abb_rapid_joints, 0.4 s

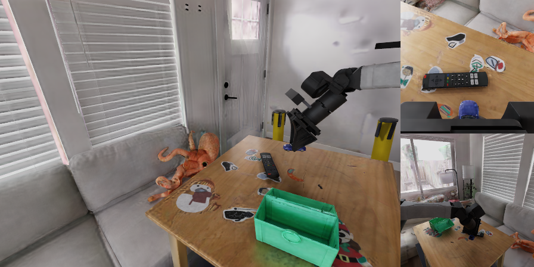R joints -14 145 137 -51 -32 -41, 579 -82 65, 56 40 -72, 59 -81 0, 29. Camera 355 521 358, 71 -61 -36, -67 -74 -8
MoveAbsJ [-14.4,145.0,137.4,-50.8,-31.9,-41.2], vmax, fine, tool0;
g_MoveTo 28.7;

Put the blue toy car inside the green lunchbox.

MoveAbsJ [-7.7,135.3,129.7,-50.4,-24.1,-32.8], vmax, fine, tool0;
g_MoveTo 17.7;
